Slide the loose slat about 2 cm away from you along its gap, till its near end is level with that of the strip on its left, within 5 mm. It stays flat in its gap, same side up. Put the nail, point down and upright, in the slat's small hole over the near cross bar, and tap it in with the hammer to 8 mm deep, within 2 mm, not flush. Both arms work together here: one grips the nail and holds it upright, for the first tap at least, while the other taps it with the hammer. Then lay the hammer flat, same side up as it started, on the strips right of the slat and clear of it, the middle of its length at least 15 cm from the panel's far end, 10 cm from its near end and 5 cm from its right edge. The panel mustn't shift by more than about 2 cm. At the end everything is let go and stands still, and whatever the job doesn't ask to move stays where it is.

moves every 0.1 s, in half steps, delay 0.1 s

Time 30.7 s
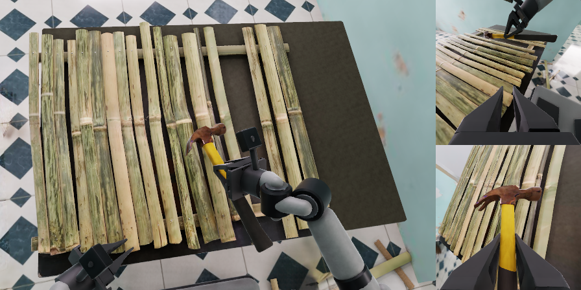C567 R536696312449572548584530544026e605664224 L490695265569539561566501425018e433607197

R497514575532506458490 L501496501
R499514562524504470490 L501496501
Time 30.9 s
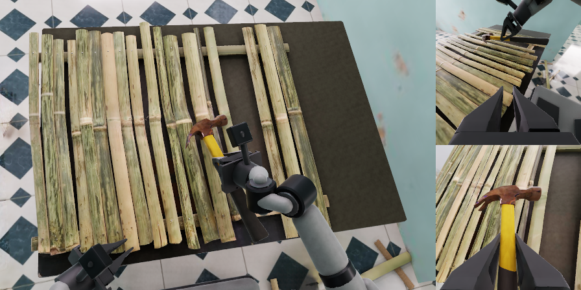C567 R535700317460574554588514545026e600665226 L490695265569539561566501425018e433607197

R503518546518504481490 L501496501
R507526529512504489490e471516491 L501496501
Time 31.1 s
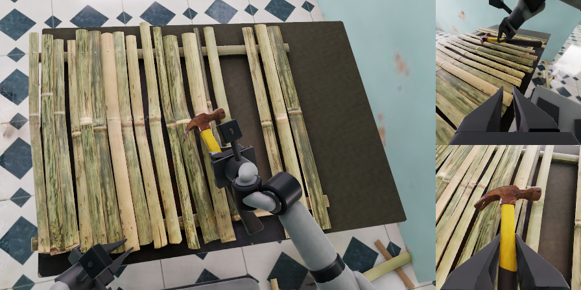C567 R535703322467574559589504545026e598665229 L490695265569539561566501425018e433607197

R502532517507502496490e466524480 L501496501
R494528505 L501496501
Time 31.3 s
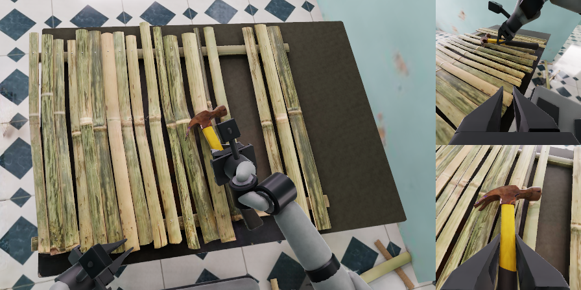C567 R535706323469573561589500545026e596665228 L490695266569539561566501425018e433607197

R505516509
R508510506
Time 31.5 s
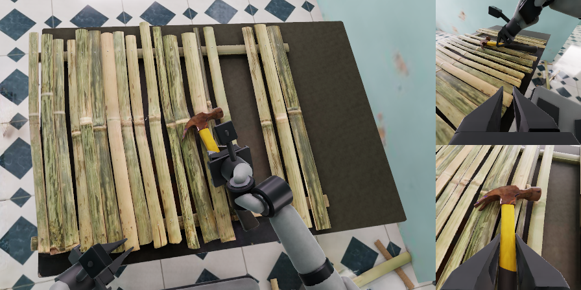C567 R534708324468572562589502545026e594667227 L490695266569539561566501425018e433607197

R510510505503502495490e485510489
R510510505503502495490e485510489
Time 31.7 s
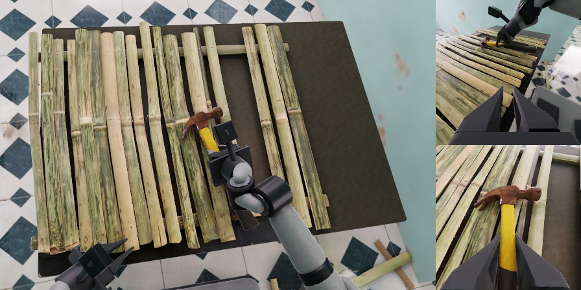C567 R534708324467571562589501545026e593667226 L490695266569539561566501425018e433607197

R510506505
R500500500500500500490
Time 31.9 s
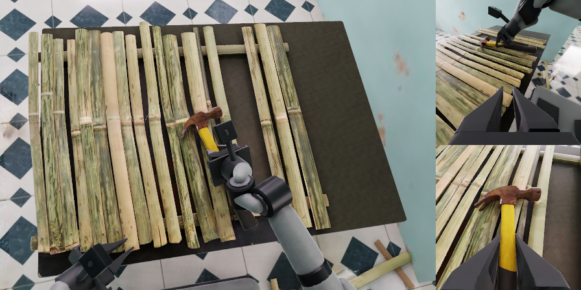C567 R534708324467571562589502545026e593668226 L490695266569539561566501425018e433607197

R500500500
R501494499
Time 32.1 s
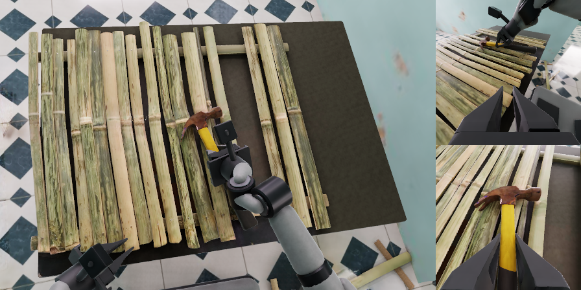C567 R533708324466571562589503545026e593668226 L490695266569539561566501425018e433607197

R503492500
R503494500
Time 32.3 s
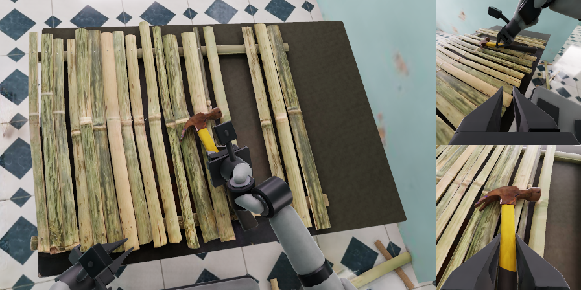C567 R533708323466572561589503546026e593668226 L490695266569539561566500425018e433607197

R504494504
R504494504
